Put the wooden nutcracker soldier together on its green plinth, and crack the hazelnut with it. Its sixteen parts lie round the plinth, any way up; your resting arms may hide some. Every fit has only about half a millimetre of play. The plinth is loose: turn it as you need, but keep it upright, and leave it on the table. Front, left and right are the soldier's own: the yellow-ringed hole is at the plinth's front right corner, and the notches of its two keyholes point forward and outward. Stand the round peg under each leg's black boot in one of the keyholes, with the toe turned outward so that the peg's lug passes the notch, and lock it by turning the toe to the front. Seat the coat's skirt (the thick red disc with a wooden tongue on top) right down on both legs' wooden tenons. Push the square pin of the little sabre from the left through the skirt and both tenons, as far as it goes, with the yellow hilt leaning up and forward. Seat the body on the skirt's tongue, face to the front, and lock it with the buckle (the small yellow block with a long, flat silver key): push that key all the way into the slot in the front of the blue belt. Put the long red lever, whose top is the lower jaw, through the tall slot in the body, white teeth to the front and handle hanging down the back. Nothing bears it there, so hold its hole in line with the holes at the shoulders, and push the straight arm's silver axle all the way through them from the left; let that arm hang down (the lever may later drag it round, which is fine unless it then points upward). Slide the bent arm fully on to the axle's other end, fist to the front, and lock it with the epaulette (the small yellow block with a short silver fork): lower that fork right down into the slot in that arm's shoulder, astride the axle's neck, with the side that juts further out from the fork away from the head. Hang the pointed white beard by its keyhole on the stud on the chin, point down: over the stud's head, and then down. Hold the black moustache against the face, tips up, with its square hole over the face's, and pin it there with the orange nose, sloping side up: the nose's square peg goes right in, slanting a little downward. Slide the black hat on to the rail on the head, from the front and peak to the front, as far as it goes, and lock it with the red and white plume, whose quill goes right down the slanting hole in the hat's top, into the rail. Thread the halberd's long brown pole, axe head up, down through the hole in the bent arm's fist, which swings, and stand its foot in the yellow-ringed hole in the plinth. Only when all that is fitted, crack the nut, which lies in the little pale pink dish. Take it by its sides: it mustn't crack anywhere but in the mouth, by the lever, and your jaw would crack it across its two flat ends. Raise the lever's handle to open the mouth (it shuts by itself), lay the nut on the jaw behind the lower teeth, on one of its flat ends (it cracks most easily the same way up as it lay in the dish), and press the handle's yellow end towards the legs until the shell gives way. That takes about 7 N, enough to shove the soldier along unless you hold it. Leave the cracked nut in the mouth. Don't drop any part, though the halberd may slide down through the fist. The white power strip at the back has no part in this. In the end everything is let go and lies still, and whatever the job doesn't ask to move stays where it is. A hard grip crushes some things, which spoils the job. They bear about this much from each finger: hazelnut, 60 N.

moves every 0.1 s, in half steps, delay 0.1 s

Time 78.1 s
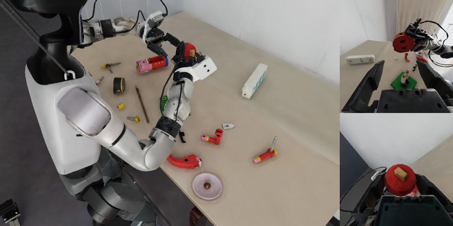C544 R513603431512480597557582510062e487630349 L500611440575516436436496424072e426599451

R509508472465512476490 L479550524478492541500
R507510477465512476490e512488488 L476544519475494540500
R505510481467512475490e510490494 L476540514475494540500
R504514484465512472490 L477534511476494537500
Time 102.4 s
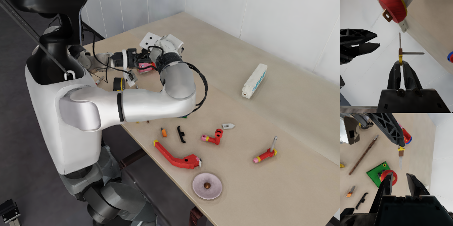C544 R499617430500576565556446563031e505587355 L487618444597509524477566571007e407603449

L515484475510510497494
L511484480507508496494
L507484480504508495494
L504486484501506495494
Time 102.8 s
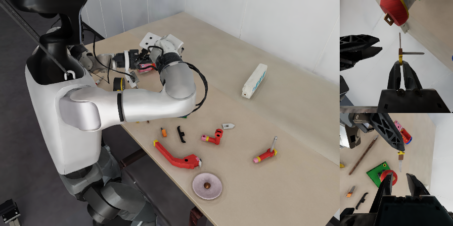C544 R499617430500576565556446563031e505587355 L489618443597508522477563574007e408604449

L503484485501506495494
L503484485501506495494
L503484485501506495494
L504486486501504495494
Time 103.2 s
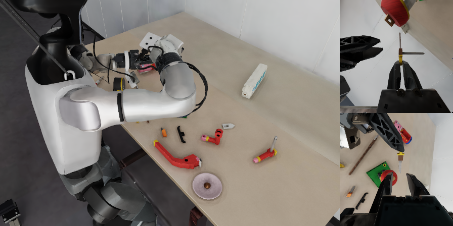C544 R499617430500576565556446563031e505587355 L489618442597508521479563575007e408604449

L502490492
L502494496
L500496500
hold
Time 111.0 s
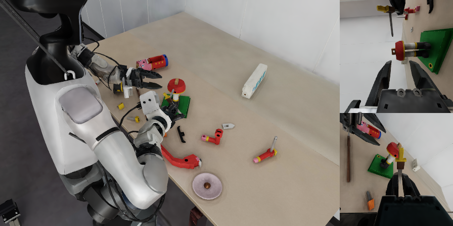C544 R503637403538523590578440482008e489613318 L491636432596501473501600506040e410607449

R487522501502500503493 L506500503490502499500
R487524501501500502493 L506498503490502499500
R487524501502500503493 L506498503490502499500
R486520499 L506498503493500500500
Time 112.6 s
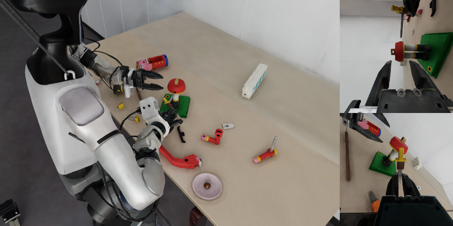C544 R502642404539522589579442480008e487617320 L492637432596499471501600499040e411608449

hold
hold
hold
L507500496500494500500
L511500491500490500500
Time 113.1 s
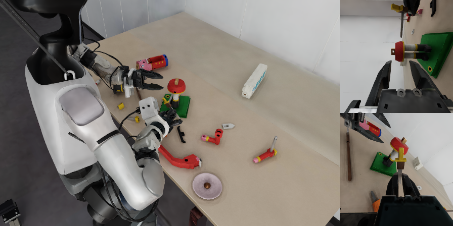C544 R502642404539522589579442480008e487617319 L492637432596499472501600499040e412609449

L518498487499486498500
L521498488498486501500
L520498491498488501500
L516500495500492500500
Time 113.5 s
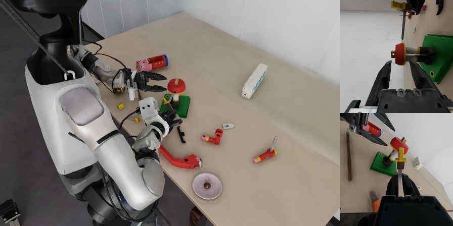C544 R502642404539522589579442480008e487617319 L495636430598499478501600498040e413611448

L514500496
L514500496
L512500497
L511500498
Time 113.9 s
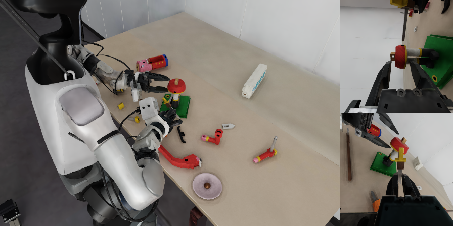C544 R502642404539522589579442480008e487617319 L498636429598499481501600498040e415613447

L511500498
L508498498
L504498500
L500498500500500500474
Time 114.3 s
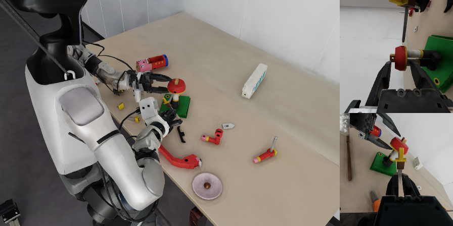C544 R502642404539522589579442480008e487617319 L500636428598499481501600498040e416614447

L500498500500500500474
L502498499502500499485
L500500500502500499490
L499500498502500499490
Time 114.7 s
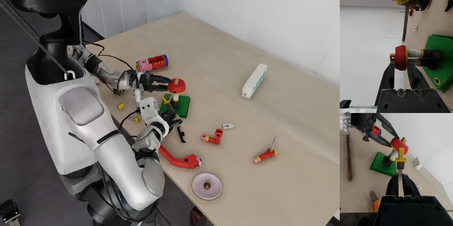C544 R502642404539522589579442480008e487617319 L500636429598499481501600498024e416614447

L499500498500500500490
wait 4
R503500501
R504500502500498500493
R508500502500494500493
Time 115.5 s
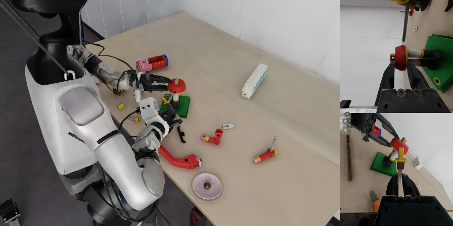C544 R502642404539521590579442480008e487617319 L500636428598499481501600498024e416614447

R513500502497490499493
R515500503497490499493
R516498504500490500493
R515498503501494502493
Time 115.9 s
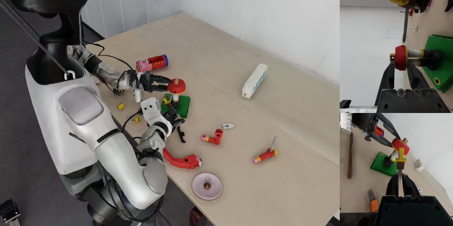C544 R503642404532522592580441486008e488616319 L500636428598499481501600498024e416614447

R514498501501496502493
R510498501
R510496501
R510496501
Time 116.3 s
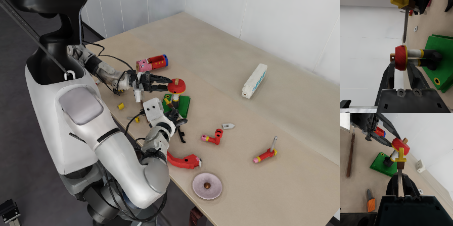C544 R504643404530523593581442488008e489615319 L500636428598499481501600498024e416614447

R510496501
R507498500
hold
hold
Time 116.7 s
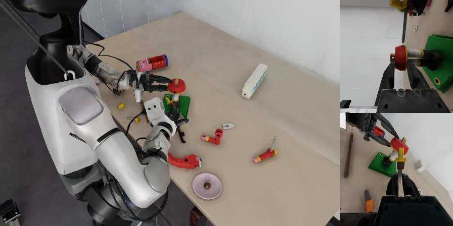C544 R505642404530522593580442488008e489615319 L500636428598499481501600498024e416614447

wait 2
R500500504
R501500509
R501502509
R501504509
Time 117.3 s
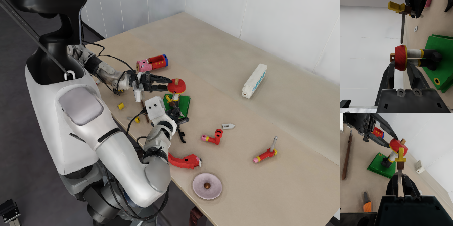C544 R505642406530522593580442487008e489615320 L500636428598499481501600498024e416614447

R500504507
R500504507
R500506507
R499506510
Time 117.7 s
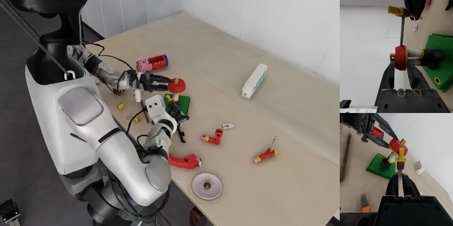C544 R505641407531521593580442487008e489616321 L500636429598499482501600499024e416614447

R501506513
R500506516 L500500496
R500500500 L500500493
R500500500 L499500491
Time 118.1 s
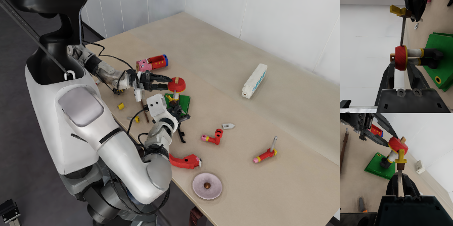C544 R506642408531522592580441487008e490617322 L500636430599499483501600499024e416614447

L500500493
R499498505
R498498504
R498498504
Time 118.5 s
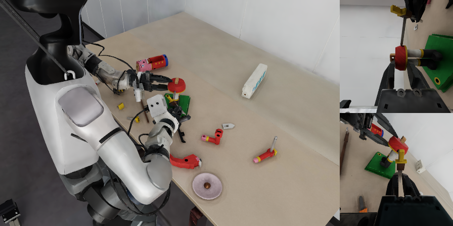C544 R506642408531523592580442488008e490617322 L500636429598499482501600499024e416614447

R497496502502500499493
R497496499
R495496499496504500493
R493496495491508501493
R493498495489510502493
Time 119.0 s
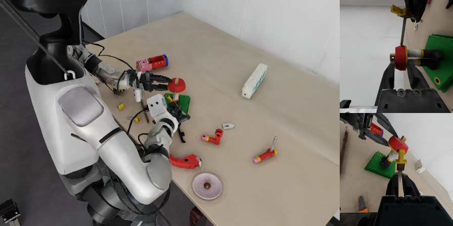C544 R506642408533525591580441487008e490616322 L500636429598499482501600499024e416614447

R493498495489508502493
R494500497494504501493
R495500499
hold
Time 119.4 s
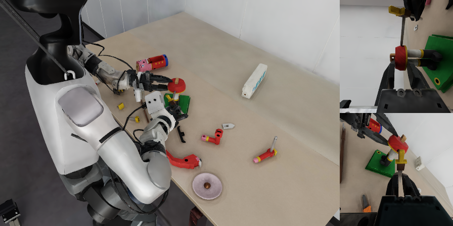C544 R506642407537528589580441486008e490616322 L500636429598499482501600499024e416614447

R496502500
R496502500
R496502500
hold
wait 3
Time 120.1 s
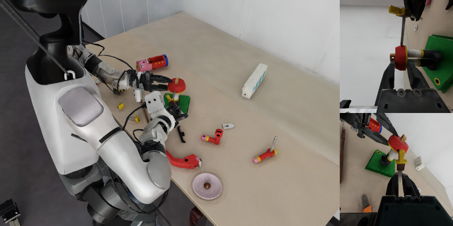C544 R505642407536529588580441486008e490616322 L500636429598499482501600499024e416614447

R497502499
R496504498498498504493
R496504498
R497504495
R500502496
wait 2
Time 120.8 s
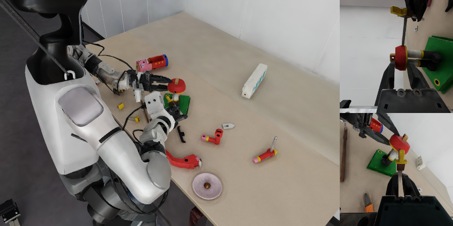C544 R505642407536530588580442487008e490616322 L500636428598499481501600498024e416614447

hold
hold
hold
hold
